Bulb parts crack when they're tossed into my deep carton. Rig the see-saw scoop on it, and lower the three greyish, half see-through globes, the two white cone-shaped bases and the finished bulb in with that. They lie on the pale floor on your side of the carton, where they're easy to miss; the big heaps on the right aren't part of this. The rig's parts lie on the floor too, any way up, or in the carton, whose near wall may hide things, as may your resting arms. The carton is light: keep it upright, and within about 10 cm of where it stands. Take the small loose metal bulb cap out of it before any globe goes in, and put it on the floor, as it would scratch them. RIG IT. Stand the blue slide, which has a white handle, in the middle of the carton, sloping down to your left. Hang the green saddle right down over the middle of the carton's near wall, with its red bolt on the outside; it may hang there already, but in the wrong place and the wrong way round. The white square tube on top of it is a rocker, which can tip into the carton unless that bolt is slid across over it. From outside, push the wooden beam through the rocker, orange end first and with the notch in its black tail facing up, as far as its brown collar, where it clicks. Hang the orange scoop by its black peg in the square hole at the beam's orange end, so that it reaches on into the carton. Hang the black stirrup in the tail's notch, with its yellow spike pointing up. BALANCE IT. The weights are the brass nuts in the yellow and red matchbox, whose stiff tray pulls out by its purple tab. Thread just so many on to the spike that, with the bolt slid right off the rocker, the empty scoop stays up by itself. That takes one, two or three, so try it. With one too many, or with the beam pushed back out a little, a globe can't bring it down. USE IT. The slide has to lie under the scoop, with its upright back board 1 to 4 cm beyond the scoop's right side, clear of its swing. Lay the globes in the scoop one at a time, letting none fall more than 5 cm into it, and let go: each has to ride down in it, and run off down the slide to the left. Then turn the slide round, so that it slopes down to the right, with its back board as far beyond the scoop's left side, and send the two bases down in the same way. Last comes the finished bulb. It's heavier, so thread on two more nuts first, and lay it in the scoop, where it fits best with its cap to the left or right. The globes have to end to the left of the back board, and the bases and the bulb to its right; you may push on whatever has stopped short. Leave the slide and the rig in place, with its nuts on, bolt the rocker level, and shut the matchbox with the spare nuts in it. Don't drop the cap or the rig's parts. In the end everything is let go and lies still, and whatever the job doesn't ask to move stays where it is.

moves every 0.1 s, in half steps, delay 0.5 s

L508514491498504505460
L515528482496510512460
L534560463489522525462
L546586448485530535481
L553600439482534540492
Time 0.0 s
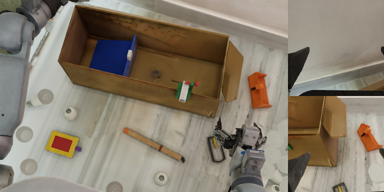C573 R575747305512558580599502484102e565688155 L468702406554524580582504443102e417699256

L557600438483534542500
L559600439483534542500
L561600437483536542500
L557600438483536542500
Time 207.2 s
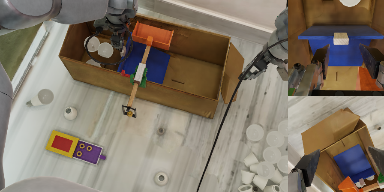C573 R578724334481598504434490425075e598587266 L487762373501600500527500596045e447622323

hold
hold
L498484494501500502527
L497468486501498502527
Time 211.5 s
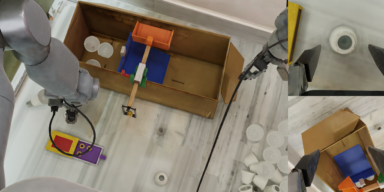C573 R578724334481598504434490425075e598587266 L438800324475597501503500600071e443637322

L502502499500500500469
L502500499500500500469
L502500499500500500478
L502500499500500500494
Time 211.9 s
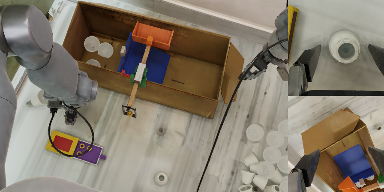C573 R578724334481598504434490425075e598587266 L437803324475597501503500600071e443640321

L502500499500500500494
L500500500500500500494
L500500500500500500504
hold
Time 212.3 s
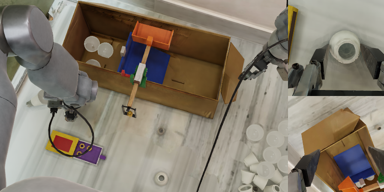C573 R578724334481598504434490425075e598587266 L437803324475597501503500600047e443639321

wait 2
L500474500
L503450501500498500500
L506408511504482494500
L508380512509470489500
L524368519510466486500
L539372520508468487500
L550378536508468487500e469390485
L557382544510468486500e483396482
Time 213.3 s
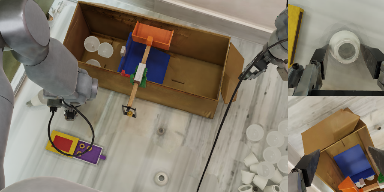C573 R578724334481598504434490425075e598587266 L438793324476597500498499600047e439630322

L561390555511468488500
L566398558511468488500
L578408568511468488500e513436483
L584416573510468486500e534442488
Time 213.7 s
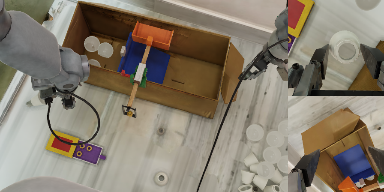C573 R578724334481598504434490425075e598587266 L445768329484599501472495596047e428609321

L588428584513470487500
L589436588513468489500
L598450587511468488500
L601458592513468487500e567492504
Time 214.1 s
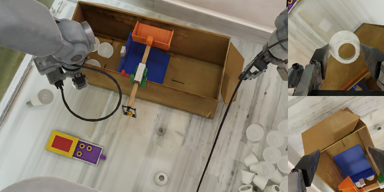C573 R578724334481598504434490425075e598587266 L458748339492600504449492586047e427593318

L600472593513468487500e575506508
L598482593511468490500
L597502591511466490500
L603514589511468488500
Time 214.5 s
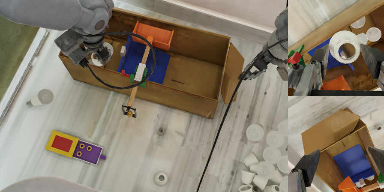C573 R578724334481598504434490425075e598587266 L477735354499600510429492570047e435588317

L589550573511468488500
L573578564511466488500e538612519
L536584524506476494500e510598516
L510570499502486495500
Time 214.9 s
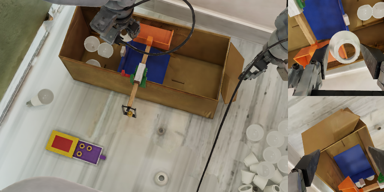C573 R578724334481598504434490425075e598587266 L498732372504598518414495550047e447593319

L499548492
L494538494
L496518499e486524503
L498506501e486516503
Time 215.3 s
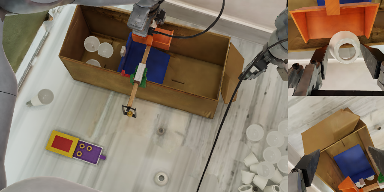C573 R578724334481598504434490425075e598587266 L513744383507597525405499531047e456607322

hold
hold
L495500504
L495500504
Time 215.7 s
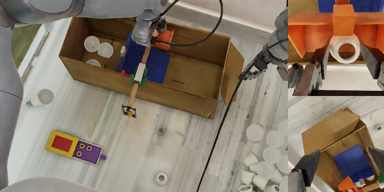C573 R578724334481598504434490425075e598587266 L513752381507596526404499529047e456615323

L496500501
hold
L498500501500500500517
L500500500500500500517
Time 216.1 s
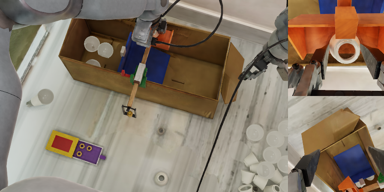C573 R578724334481598504434490425075e598587266 L513752381507596525404500529047e455616323

L498476494500500500513
L497452486e465472502
L501440489e458468502
L506446485
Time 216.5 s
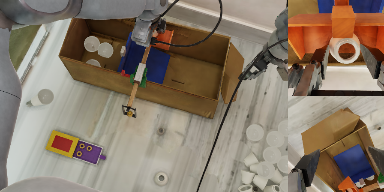C573 R578724334481598504434490425075e598587266 L513752381507596526404500529050e454616323

L504470488
L502490495
hold
hold
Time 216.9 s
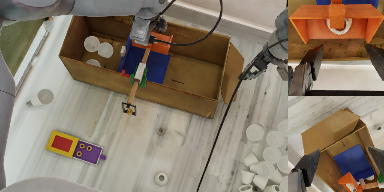C573 R578724334481598504434490425075e598587266 L511745380506596526404499528063e451613323

hold
hold
hold
hold
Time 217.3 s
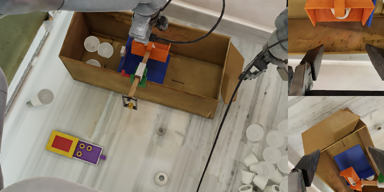C573 R578724334481598504434490425075e598587266 L512741379507596526404499529063e448610323

hold
hold
hold
hold
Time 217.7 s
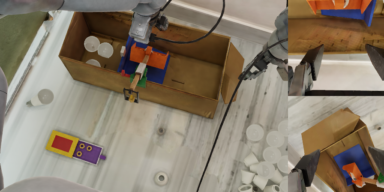C573 R578724334481598504434490425075e598587266 L512741379507596526404500529063e448610323

hold
hold
hold
hold
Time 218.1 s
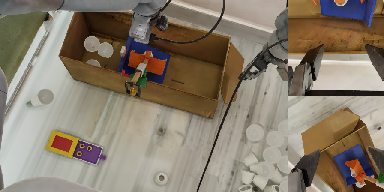C573 R578724334481598504434490425075e598587266 L512741379507596526404500529063e448610323

hold
hold
hold
hold
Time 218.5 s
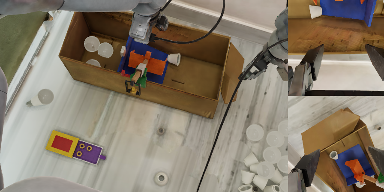C573 R578724334481598504434490425075e598587266 L512741379507596526404500529063e448610323

hold
hold
hold
hold
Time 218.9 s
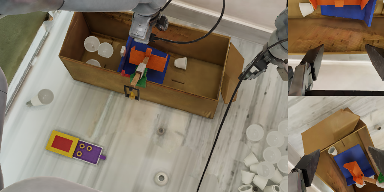C573 R578724334481598504434490425075e598587266 L512741379507596526404500529063e448610323

hold
hold
hold
hold
